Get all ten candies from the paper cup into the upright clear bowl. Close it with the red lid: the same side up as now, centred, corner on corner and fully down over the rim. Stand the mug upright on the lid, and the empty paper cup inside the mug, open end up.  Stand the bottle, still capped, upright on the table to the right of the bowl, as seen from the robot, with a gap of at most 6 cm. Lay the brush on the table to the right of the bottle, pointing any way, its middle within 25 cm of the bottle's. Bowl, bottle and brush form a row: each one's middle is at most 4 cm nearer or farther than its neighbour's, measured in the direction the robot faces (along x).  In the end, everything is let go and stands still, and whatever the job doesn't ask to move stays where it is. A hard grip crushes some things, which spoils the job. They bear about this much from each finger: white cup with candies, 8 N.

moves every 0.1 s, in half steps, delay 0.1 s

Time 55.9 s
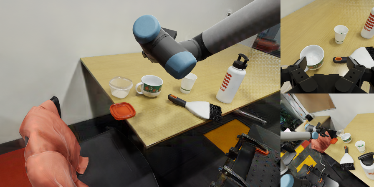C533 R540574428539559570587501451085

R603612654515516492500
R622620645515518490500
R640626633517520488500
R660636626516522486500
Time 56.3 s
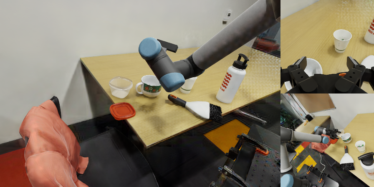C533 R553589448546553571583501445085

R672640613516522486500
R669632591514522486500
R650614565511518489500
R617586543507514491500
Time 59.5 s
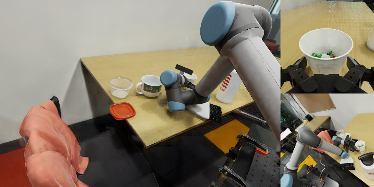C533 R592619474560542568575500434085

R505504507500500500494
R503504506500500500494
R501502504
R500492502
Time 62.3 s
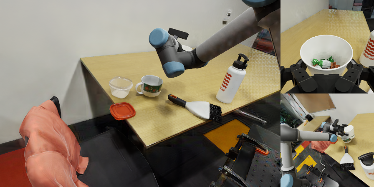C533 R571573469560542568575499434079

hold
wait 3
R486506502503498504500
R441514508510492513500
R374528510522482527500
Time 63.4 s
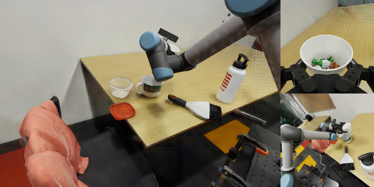C533 R545577470543540581580525446079

R298548468530470544500
R258556439536462556500
R228562408539454566500
R278552418531462554500
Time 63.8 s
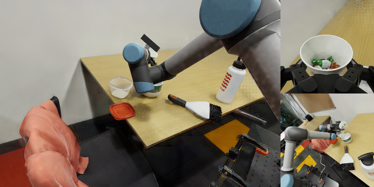C533 R516583465522534592579549463079

R264556392532458560500
R278554376528458559500
R329546397522466546500
R347542395520468544500
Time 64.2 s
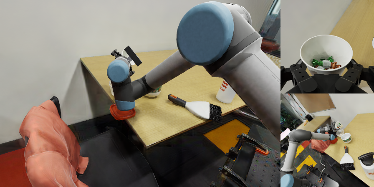C533 R488588453498523597568571484079

R386536414514476532500
R423528437509482523500
R454522460506488513500
R477516477503494508500
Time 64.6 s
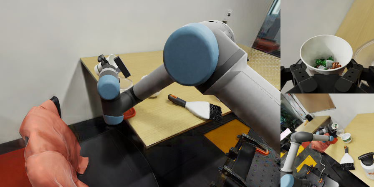C533 R475591443486516598559580495079

R489514489
R495512495
R497512496
R500510498
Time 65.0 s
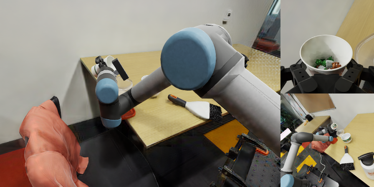C533 R474592442485515598558581496079

R500508500
R500504500
hold
hold
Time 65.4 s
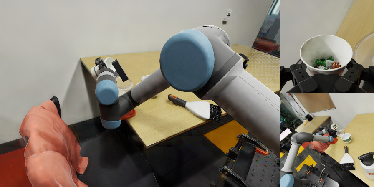C533 R474593442485515598558581496079

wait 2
R501496506499500504500
R501496510499502508500
R501494520499502520500
R502494528498504529500
R507494535497506539500
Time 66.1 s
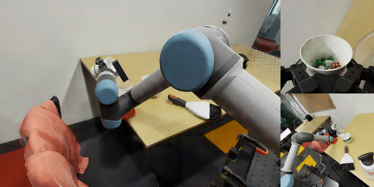C533 R474592443484515598554584496079

R509496541496508545500
R514498543494508549500
R516500544495508551500
R518502544495508553500
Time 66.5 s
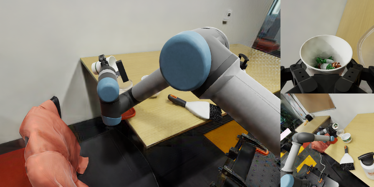C533 R475592448484514598537593492079

R520502544495508555500
R521502534495508557500
R521504523493508557500
R522502513493508557500
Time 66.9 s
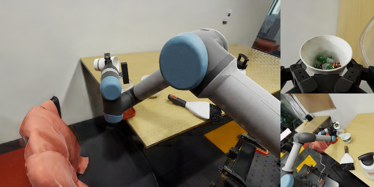C533 R477592452484513598514598489079

R523500507493508555500
R523500503491506556500
R524498501491506554500
R524494501491506556500
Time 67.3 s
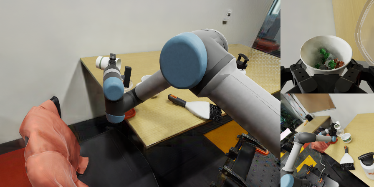C533 R479593453484513598491599486079

R524492501491508556500
R526492501493508555500
R526494501493508555500
R526498501493508555500
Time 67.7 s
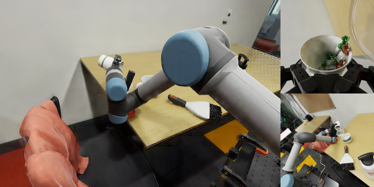C533 R482593452484513598469593483079

R526500501493508555500
R526502499491508556500
R526502499491506556500
R524500499493506553500
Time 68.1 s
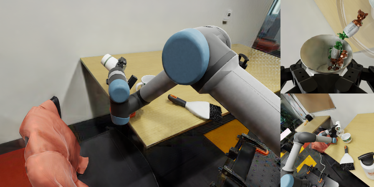C533 R484595452485513598448583481079

R524496499492506549500
R520494499495506541500
R516492500496504533500
R512490500497504523500
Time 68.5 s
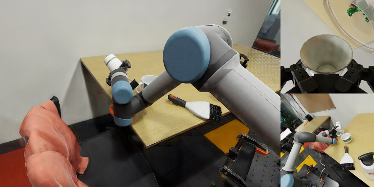C533 R487595452484513598432571480079

R508490501500502514500
R506490501499502508500
R504490501
R504486503503500492500
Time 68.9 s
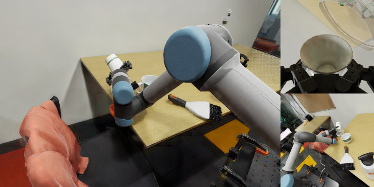C533 R487595451484513598428567480079

R504480503504498481500
R502468502506496465500
R502458502508494451500
R500454502509492442500
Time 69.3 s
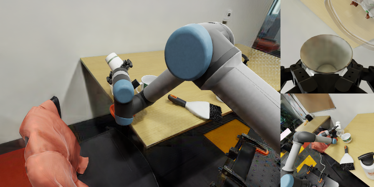C533 R488592452485512598435573480079

R500452502510492436500
R500464502514488407500
R500476500519486381500
R500486500524482358500
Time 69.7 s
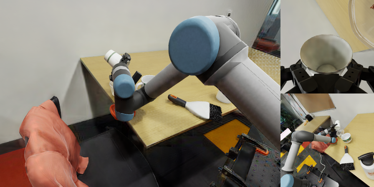C533 R488587452485513598461590482079

R500494500526480341500
R500496500527478333500
R500498500526478329500
R500498500521484368500
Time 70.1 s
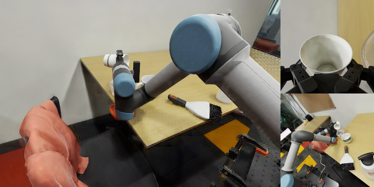C533 R488587452484512598525596492079

R500498500514488407500
R500498500509494444500
R500498500504496471500
R500498500502498486500
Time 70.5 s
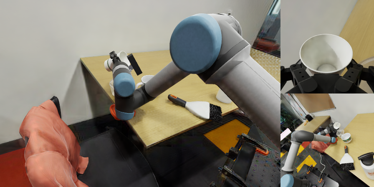C533 R488587452485513598559581499079

R500498500501500494500
hold
hold
hold
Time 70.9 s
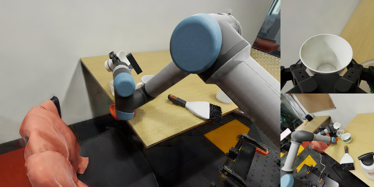C533 R488587452485513598561579499079

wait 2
R517502506497504490500
R567504521489514461500
R637506533476528424500
R712506535463540386500
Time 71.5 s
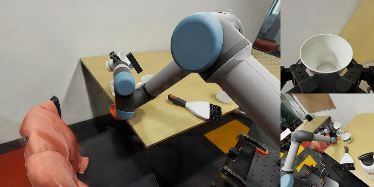C533 R492587453489516598568573495079

R765500524452546361500
R719498512459536386500
R715490496458532391500
R672488488465524414500
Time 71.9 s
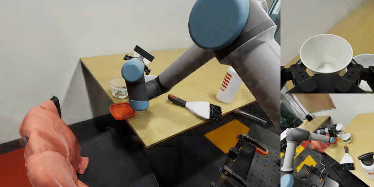C533 R519587456519531593592528472079

R623490488474516439500
R579494490483510462500
R544498494489506479500
R524500497495502491500
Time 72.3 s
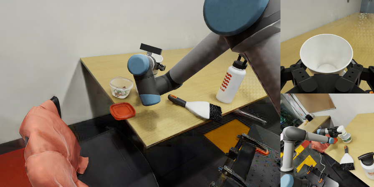C533 R533585455533534588594502465079

R512502498
R508502499
R506502499
hold
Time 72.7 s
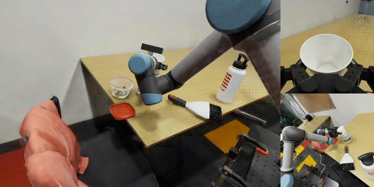C533 R535585455534534588593500464079

hold
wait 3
R498506500
R498512500
R498524500
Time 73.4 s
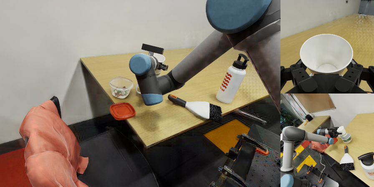C533 R535585455533534588593500464079

R498534500
R498544500
R498548500
R498552500
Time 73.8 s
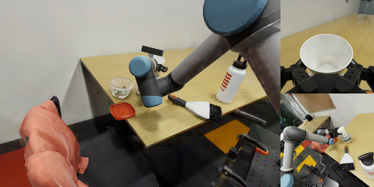C533 R535589455533534588593500464079

R498554500
R498554500
R498554500
R498554500
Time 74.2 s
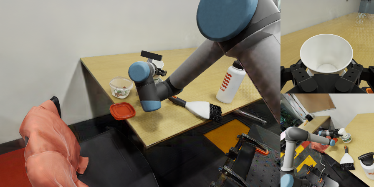C533 R535594455533534588593500464079

R498554500
R498554500
R500554498
R500550498
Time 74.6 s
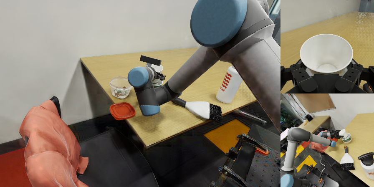C533 R535600455533534588593500464079

R500548498
R500542500
R498538500
R498530500
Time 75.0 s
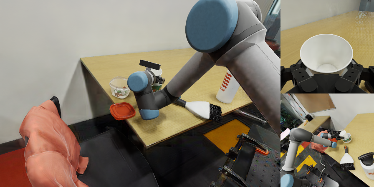C533 R535604455533534588593500464079

R498526500
R500518500
R500514498
R500512498
